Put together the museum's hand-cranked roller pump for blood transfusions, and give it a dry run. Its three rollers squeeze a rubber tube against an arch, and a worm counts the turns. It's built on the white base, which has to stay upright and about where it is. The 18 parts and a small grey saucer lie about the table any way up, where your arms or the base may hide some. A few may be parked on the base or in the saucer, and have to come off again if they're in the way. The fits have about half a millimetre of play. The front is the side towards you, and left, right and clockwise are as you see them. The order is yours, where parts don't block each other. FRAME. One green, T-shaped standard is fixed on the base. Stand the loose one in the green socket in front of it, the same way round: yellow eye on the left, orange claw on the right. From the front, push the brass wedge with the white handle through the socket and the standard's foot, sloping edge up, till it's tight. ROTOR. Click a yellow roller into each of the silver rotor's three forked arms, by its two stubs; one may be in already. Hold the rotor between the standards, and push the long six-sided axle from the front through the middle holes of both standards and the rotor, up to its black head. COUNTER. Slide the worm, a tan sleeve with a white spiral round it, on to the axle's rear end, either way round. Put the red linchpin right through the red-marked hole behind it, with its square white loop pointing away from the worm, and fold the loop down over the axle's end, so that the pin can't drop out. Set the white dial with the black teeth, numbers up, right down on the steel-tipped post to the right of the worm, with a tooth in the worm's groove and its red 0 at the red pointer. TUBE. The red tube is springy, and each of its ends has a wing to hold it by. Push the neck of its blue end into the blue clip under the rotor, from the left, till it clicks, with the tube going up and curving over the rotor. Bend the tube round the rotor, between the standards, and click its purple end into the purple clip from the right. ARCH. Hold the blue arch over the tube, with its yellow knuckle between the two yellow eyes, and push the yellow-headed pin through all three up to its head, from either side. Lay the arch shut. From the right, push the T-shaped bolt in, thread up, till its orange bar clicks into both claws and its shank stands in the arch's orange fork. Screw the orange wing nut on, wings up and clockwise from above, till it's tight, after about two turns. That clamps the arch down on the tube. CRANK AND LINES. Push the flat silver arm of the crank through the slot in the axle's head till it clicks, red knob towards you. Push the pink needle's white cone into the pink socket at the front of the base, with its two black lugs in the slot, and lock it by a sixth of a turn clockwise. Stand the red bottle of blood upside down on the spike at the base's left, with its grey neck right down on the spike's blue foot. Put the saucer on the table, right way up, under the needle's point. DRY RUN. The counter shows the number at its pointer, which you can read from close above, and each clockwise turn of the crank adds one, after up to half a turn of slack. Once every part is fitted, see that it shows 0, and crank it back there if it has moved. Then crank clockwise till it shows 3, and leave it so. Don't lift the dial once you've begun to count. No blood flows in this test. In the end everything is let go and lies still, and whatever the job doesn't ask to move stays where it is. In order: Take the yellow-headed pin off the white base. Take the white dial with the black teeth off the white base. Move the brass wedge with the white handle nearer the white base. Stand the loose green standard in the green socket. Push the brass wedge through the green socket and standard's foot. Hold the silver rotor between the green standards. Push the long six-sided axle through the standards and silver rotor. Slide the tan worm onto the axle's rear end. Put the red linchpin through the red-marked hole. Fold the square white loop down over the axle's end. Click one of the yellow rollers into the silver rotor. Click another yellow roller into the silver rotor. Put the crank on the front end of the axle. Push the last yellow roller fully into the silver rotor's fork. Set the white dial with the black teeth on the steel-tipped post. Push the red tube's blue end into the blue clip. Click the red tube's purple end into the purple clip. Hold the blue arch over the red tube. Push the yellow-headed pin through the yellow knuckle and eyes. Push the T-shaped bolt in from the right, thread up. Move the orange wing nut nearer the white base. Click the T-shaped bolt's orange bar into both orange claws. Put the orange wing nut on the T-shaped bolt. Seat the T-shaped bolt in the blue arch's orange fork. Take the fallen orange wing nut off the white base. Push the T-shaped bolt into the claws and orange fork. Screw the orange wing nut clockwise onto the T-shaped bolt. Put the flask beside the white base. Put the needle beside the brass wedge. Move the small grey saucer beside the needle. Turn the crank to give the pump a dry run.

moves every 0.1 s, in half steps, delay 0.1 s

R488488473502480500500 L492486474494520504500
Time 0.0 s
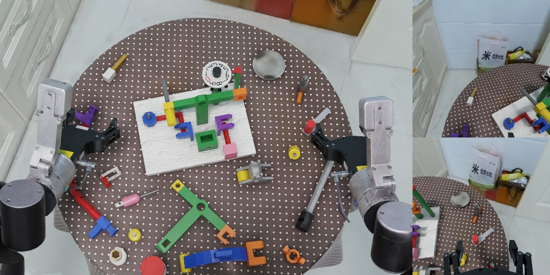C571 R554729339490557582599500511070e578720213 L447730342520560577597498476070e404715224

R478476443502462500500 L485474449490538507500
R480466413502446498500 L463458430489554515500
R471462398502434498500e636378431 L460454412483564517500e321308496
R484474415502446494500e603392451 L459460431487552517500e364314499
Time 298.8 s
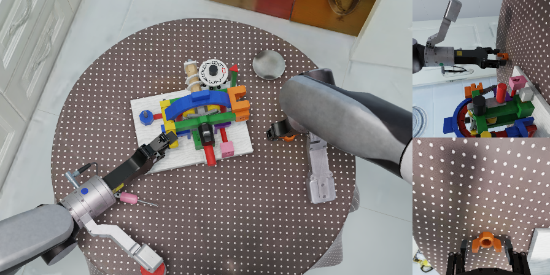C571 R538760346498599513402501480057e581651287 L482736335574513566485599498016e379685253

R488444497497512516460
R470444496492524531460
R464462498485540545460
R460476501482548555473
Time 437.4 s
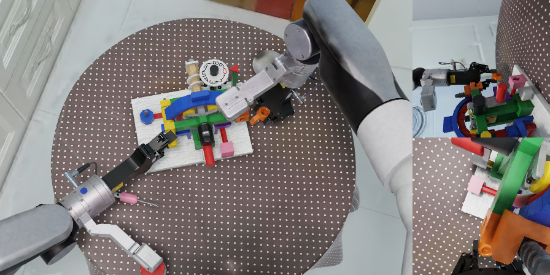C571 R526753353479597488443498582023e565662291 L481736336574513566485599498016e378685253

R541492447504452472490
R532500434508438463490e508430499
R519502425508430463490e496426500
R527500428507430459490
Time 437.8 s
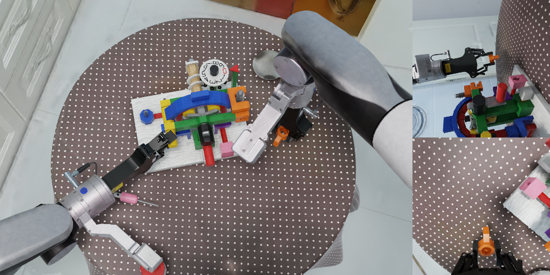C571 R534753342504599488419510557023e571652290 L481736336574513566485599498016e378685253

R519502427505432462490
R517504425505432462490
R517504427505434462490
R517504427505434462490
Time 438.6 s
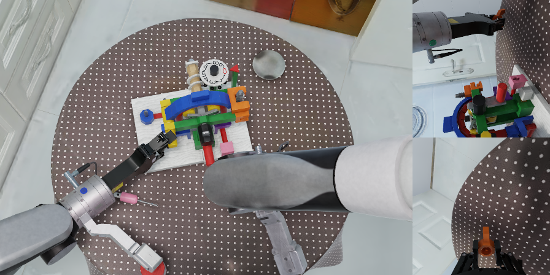C571 R542757318547586519414550488023e562641291 L481736336574513566485599498016e378685253

R498518496
R498506498
hold
hold
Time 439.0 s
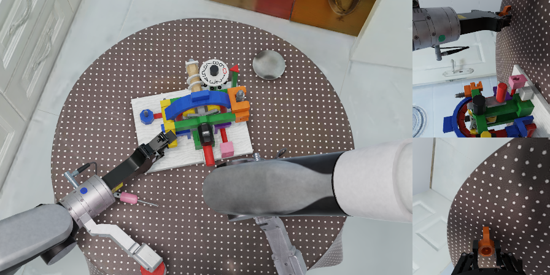C571 R542760317548586518414550487023e563645292 L481736336574513566485599498016e378685253

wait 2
R500506500
R500510500
R500514500
R500514500
R500510498
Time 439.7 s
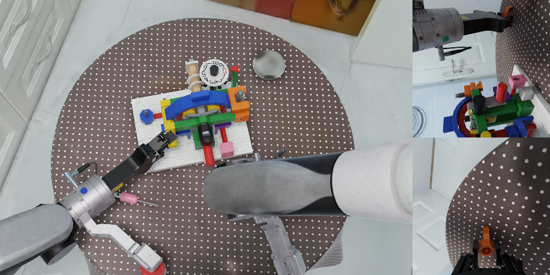C571 R542761317548586518414550488023e563646292 L481736336574513566485599498016e378685253

R500500500
hold
R500498500
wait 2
R500500498500500500515
R500500498500500500515
R500500498500500500513
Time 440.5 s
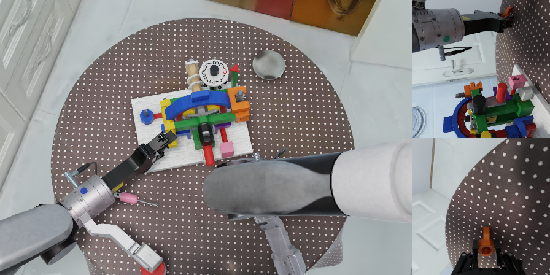C571 R542762318548586519414550488024e563646292 L481736336574513566485599498016e378685253

hold
hold
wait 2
R496492498
R492484497
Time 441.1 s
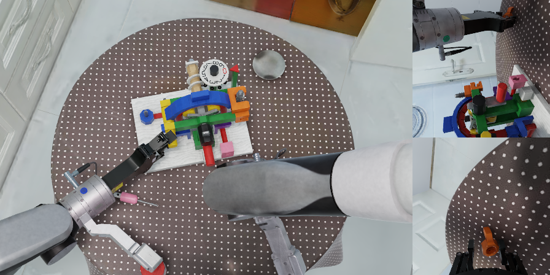C571 R542761317548586518414550488037e563646292 L481736336574513566485599498016e378685253

R486472497
R484466497
R482458497
R482452495
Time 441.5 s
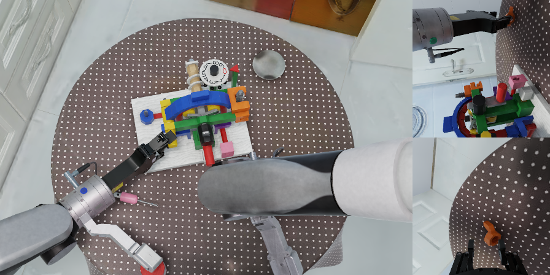C571 R541757316548586518414550488037e562643292 L481736336574513566485599498016e378685253

R488470499
R494488502
hold
hold
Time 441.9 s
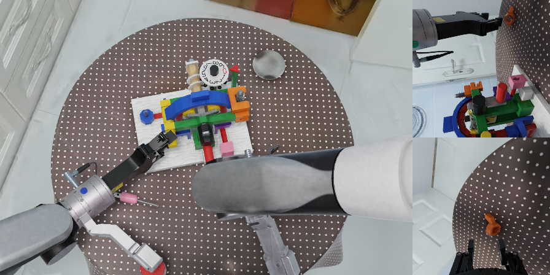C571 R538751316548586519414550488037e563639291 L481736336574513566485599498016e378685253

R504502502499482508523
R508504503497464518523
R518504503496452524515
R520504503496444530500
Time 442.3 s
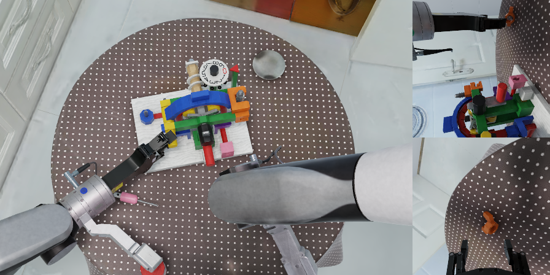C571 R538752317535590526414542471057e571637288 L481736336574513566485599498016e378685253

R524506500496440530500e642510434
R528506498496442530500e647530418
R524510494492444535500
R526508496492444533500
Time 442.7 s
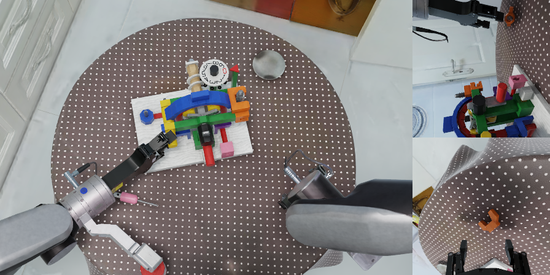C571 R540753318499595532430523432059e595638276 L481736336574513566485599498016e378685253

R530506502494442530500e579524421
R530506504496442530500e562532434
R528510502496442532500
R532512502496442530500
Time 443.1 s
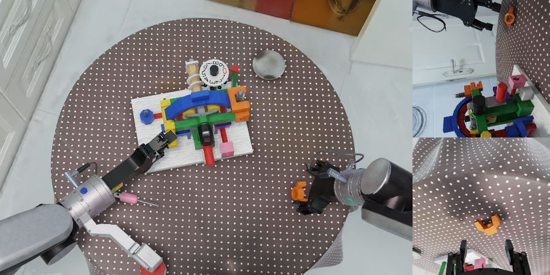C571 R543754318464591520465507407059e608642263 L481736336574513566485599498016e378685253

R530512504496440528500
R530514504496440528500e491560523
R522514503495454520500e493566518
R514514503497470516500
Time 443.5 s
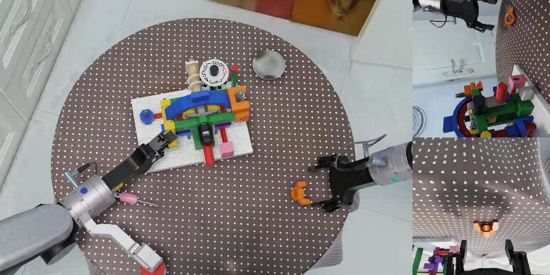C571 R547754318443582499504501400059e609647264 L481736336574513566485599498016e378685253

R504510500499484508500
R502508500
R500502496
hold
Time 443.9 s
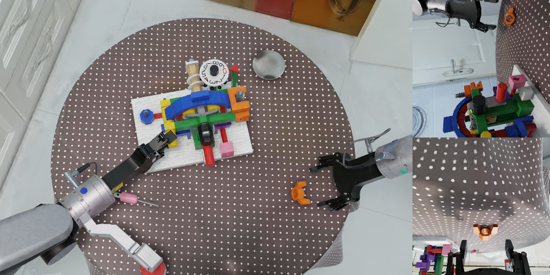C571 R549756318438578490517501401059e607653266 L481736336574513566485599498016e378685253

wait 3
R492514499
R484524497498498500500
R480526497
R482520499e496524504
R486516499e500524498
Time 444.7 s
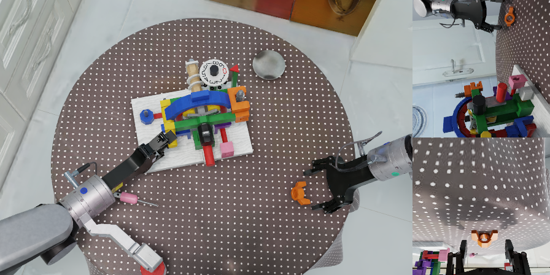C571 R546760318438578489518500402059e605655268 L481736336574513566485599498016e378685253

R490514497
R494514498
R492514501
R490514501
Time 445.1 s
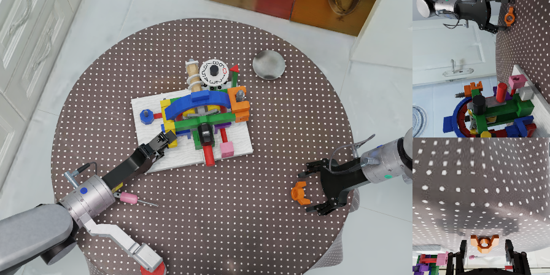C571 R544762317438578488518500402059e605658268 L481736336574513566485599498016e378685253

R490510499
R494506500500500500460
R498502500500500500460
R498502502500500500460
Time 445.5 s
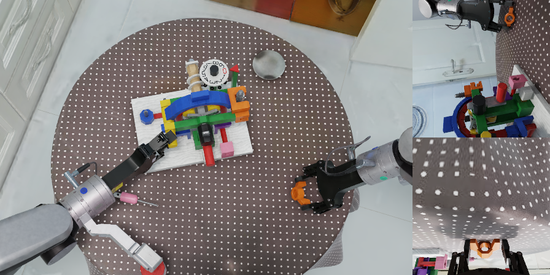C571 R543764317438578488518500402045e605659269 L481736336574513566485599498016e378685253

R498500502500500500460
R498500502500500500460
R500500500500500500460
hold
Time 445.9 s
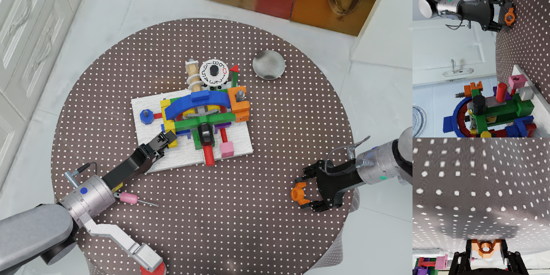C571 R543764317438578488518500402043e605659269 L481736336574513566485599498016e378685253

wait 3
R494476498498500502490
R488452497
R447432489491504517490
R408424476482506529490
R392426467478506534490
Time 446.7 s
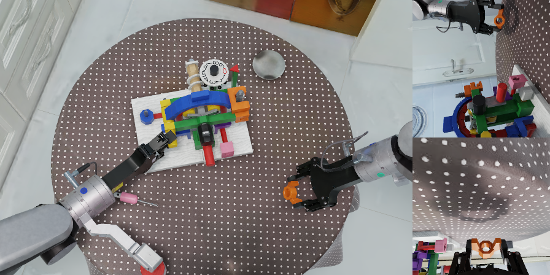C571 R538756316434574486517497401043e606656268 L481736336574513566485599498016e378685253

R389430463478506534490
R387430461478504534490
R389430461478504534490
R391426463476504534490e490528507
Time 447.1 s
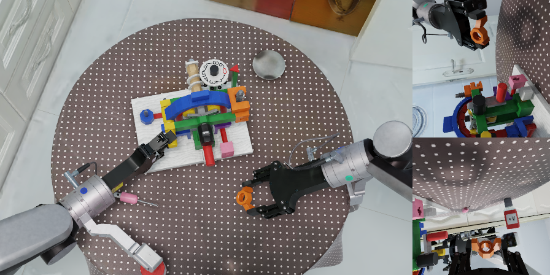C571 R513738308416550480514483402043e605658269 L481736336574513566485599498016e378685253

R393424465474506536490e488534507
R402414470469508540490
R410408476465508542490
R417398481461508545490
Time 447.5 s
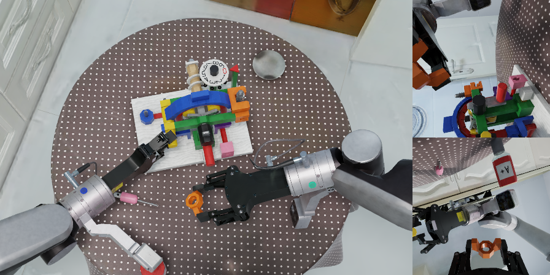C571 R492720303405520478515467407043e603664270 L481736336574513566485599498016e378685253

R421392483457510547490
R425390487457510549490
R425390487457512549490
R438396496455512549490
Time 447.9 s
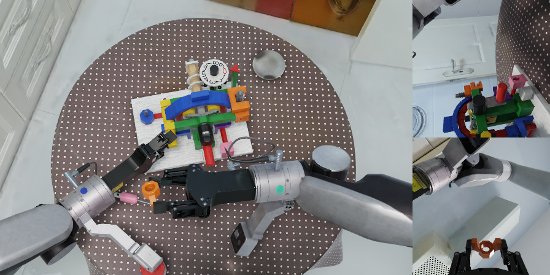C571 R477697301403480486522447418043e599672272 L481736336574513566485599498016e378685253

R452402501453512551490
R479420521451514551490e471574488
R498432534447514554490e471578480
R521442551445516554490
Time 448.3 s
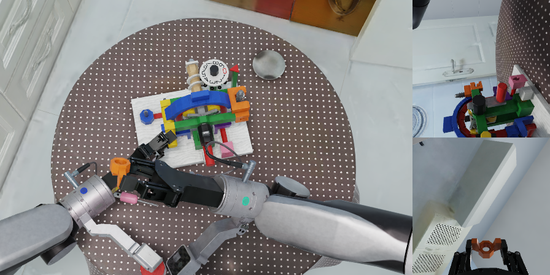C571 R469679304414449505535434434043e594682272 L481736336574513566485599498016e378685253

R530448554445516554490
R540458559445518554490
R542466555444516556490
R553496551446518556490
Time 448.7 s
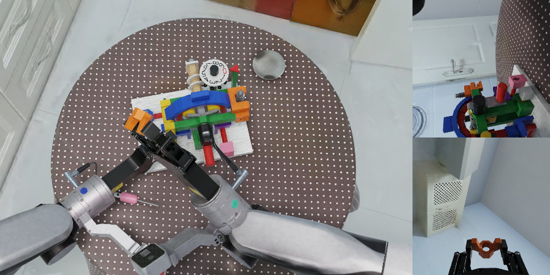C571 R476668317442429540555429456043e588695267 L481736336574513566485599498016e378685253

R563522546447520554490
R575562545445520552490e460582416
R585582540447520552490e459578402
R591602540445522552490
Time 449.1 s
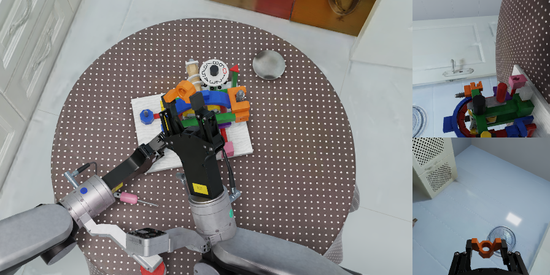C571 R492673329481437576578444473043e580711254 L481736336574513566485599498016e378685253

R591600536445524552490
R586600526449522549490e452546405
R581602519453522547490e447542399
R574620501455522543490
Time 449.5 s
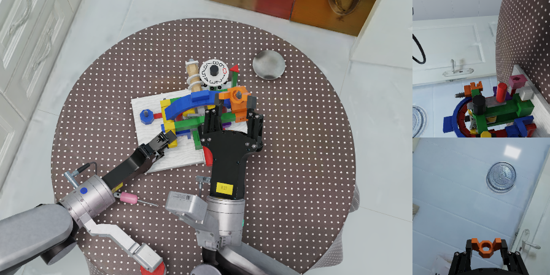C571 R510693336512468594591465476043e572721236 L481736336574513566485599498016e378685253

R563618486462522537490
R556622472466520532490e450514407
R552626464468520530490e445508401
R551638457466522532490
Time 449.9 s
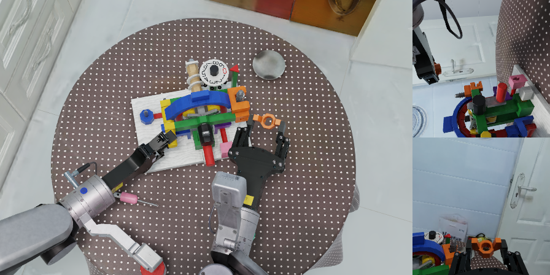C571 R523716333531499595594483470043e564725220 L481736336574513566485599498016e378685253

R549632459468520530490
R549628461468520530490
R549626461468520530490e462492446
R540610467475516522490e465494458
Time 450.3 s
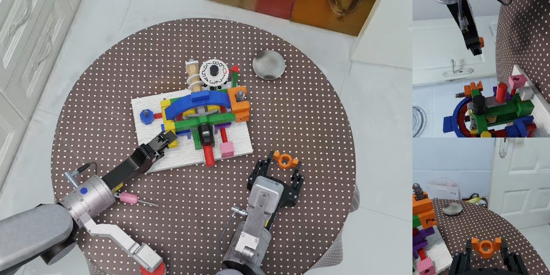C571 R532740327540525588592494460043e558724208 L481736336574513566485599498016e378685253

R530598472481514517490
R513564487491506509490
R504536496
R498518498
